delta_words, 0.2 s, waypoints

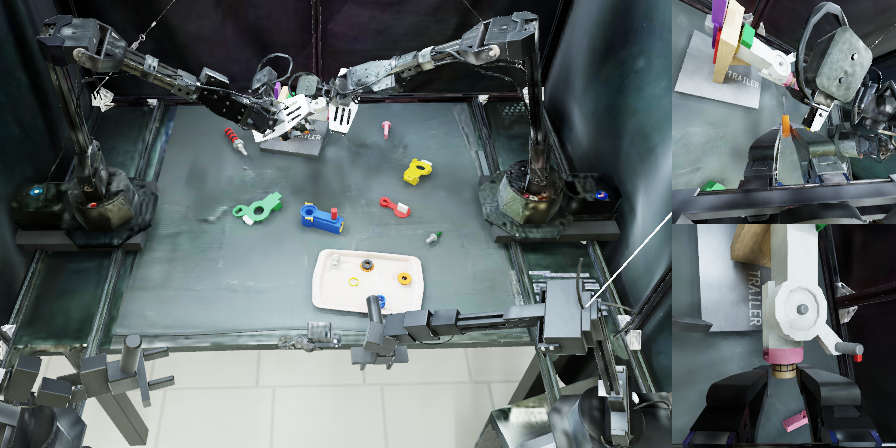R 12 915 1129, -18 84 51, 19 -48 85, 20. L -65 868 1024, 54 63 55, 78 -62 -5, 9. Camera 1017, 0 76 65, 100 0 0

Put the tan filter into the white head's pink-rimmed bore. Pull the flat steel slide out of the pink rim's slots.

R left 5 down 1 tipaway 0 close 20 L right 0 tipaway 0 close 9
